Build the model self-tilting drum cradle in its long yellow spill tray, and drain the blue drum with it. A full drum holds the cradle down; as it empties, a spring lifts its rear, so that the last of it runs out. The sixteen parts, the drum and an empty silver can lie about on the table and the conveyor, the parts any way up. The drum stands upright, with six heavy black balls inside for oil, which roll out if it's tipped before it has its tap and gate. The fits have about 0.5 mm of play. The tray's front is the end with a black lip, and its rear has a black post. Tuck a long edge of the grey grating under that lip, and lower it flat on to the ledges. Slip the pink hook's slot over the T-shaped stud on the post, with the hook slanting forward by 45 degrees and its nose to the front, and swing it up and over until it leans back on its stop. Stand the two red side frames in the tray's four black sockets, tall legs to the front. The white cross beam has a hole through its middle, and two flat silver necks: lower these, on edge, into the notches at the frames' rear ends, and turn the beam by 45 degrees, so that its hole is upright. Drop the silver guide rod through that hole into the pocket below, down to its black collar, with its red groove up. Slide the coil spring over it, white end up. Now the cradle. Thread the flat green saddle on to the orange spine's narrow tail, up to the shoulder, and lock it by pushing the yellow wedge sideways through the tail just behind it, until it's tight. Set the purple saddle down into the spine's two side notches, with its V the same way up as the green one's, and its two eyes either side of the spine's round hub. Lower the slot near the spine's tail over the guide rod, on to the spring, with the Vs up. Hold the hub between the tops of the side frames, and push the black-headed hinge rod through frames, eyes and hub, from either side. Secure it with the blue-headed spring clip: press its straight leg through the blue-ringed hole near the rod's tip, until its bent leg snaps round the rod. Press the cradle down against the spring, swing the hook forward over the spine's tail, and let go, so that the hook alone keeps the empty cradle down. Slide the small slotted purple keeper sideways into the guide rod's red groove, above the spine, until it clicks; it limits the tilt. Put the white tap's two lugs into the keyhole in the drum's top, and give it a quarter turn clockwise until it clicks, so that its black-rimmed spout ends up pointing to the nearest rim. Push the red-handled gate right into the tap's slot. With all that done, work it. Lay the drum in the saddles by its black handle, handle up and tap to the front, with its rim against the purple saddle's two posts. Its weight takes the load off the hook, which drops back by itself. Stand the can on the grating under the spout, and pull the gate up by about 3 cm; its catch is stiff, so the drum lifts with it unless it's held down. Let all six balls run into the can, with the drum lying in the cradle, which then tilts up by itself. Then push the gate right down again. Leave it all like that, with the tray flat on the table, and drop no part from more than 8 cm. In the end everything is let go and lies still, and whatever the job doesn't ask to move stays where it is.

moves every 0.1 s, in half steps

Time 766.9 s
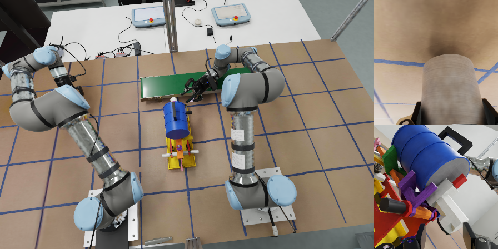C565 R492715390426498433454428553048 L336733390525571434594499534071

hold
hold
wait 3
R531484524500506500500
R602448573500522500500
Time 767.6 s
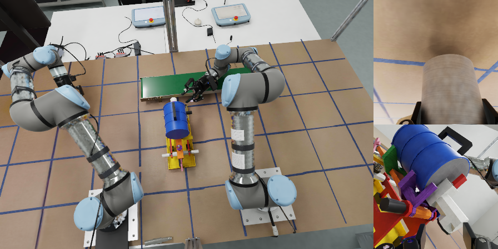C565 R493714391425498434455428553048 L336732390525571434594499534071

R673412616498538500500
R658418606500536498500
R657420596500536498500
R609444564500524498500
